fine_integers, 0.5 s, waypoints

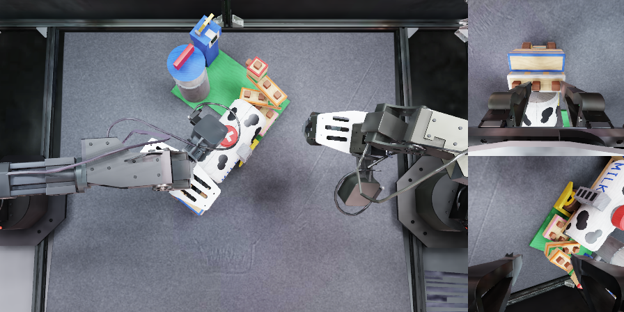R 126 -165 201, 16 35 -92, 3 93 36, 52. L 42 88 137, -1 -3 -100, 60 80 -3, 45. Camera 2 -9 844, 12 0 -99, 0 -100 0
12622,-16512,20065,826,29347,5408,5238,4191,8757,13737,9859,29803,-433,4474

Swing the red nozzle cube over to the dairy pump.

22664,-9245,19051,-10051,23418,4761,5397,4286,9049,13538,9668,29923,-140,0
